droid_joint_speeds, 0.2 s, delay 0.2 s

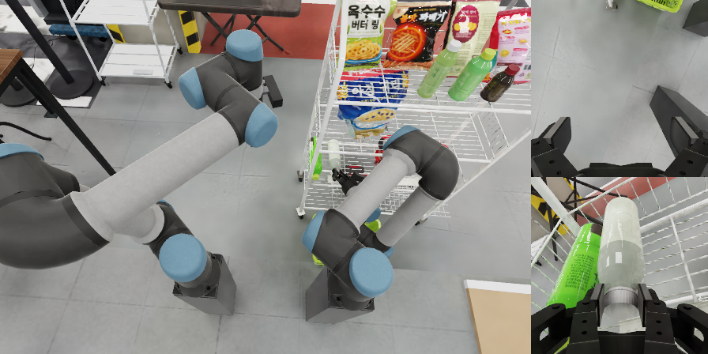R joints -221 -7 126 -256 -38 -4, 526 -271 -439, 86 30 -41, 7 -87 -49, 29. L joints -224 -109 109 -90 -90 25, 349 100 32, 0 0 -100, -94 -35 0, 85. Camera -190 17 701, 50 3 -86, 8 -100 0

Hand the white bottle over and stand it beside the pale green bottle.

[-0.17, -0.12, 0.21, 0.20, 0.07, -0.58, 0.99, -0.06, 0.11, 0.01, -0.09, -0.01, 0.10, 0.00]
